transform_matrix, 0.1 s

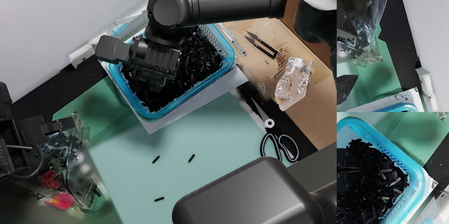R 395 -44 73, 0 0 -100, 73 -68 0, 5. L 388 231 140, 15 -18 -97, -17 -97 15, 70. Camera 155 51 1010, 17 -9 -98, -46 -89 0
right matrix: 0.684 0.730 -0.001 0.395 0.730 -0.684 0.004 -0.044 0.002 -0.003 -1.000 0.073; gripper: 0.005
left matrix: 0.973 -0.174 0.153 0.388 -0.146 -0.973 -0.179 0.231 0.180 0.151 -0.972 0.140; gripper: 0.070

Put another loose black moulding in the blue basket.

right matrix: 0.701 0.713 -0.007 0.406 0.713 -0.701 0.003 -0.046 -0.003 -0.007 -1.000 0.058; gripper: 0.000
left matrix: 0.973 -0.172 0.153 0.388 -0.144 -0.973 -0.178 0.231 0.180 0.151 -0.972 0.140
